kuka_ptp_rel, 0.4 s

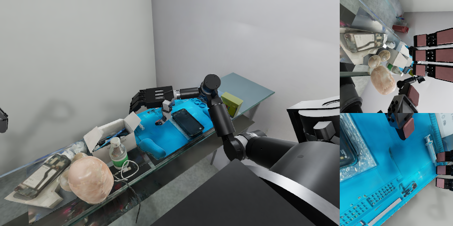R joints 138 -75 -81 -76 -100 -80 124, 624 -301 25, -37 82 -44, 91 22 -35, 95, tips -31 89 163, 16 190 211, 13 215 186, 12 234 156. L joints 7 52 146 82 23 25 41, 588 174 282, -59 -78 19, -74 62 26, 40, tips -21 -99 156, -32 -139 155, -37 -159 131, -36 -177 103. Torso joints 166. Base. Head -36 41. Camera 96 -37 595, 61 -43 -66, -58 -82 0

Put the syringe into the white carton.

R: PTP_REL {A1 0.46, A2 0.61, A3 0.21, A4 0.88, A5 1.03, A6 -1.07, A7 -0.59}
R: GRIP(95.0)
L: GRIP(39.3)
